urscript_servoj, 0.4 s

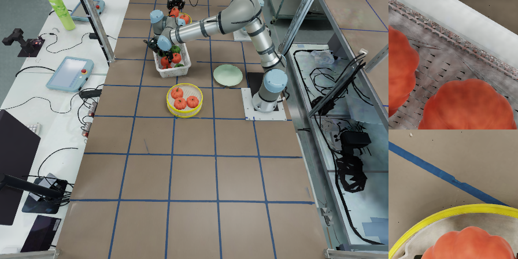R joints 68 -74 115 -149 -84 40, 603 -442 88, 29 -2 -96, -84 -49 -24, 70. L joints -106 -129 -78 -65 88 -60, 633 38 50, -6 -2 -100, 69 -73 -2, 89. Camera 460 1128 1017, -2 -49 -87, -100 -1 3
servoj([1.1890, -1.2858, 2.0122, -2.6035, -1.4672, 0.6904]) # right
rq_move(56) # right
servoj([-1.8540, -2.2511, -1.3652, -1.1390, 1.5280, -1.0391]) # left
rq_move(0) # left

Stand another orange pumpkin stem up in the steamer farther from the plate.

servoj([1.1890, -1.2226, 2.0416, -2.6943, -1.4674, 0.6898]) # right
rq_move(126) # right
servoj([-1.8553, -2.2842, -1.3977, -1.0715, 1.5314, -1.0416]) # left
rq_move(1) # left
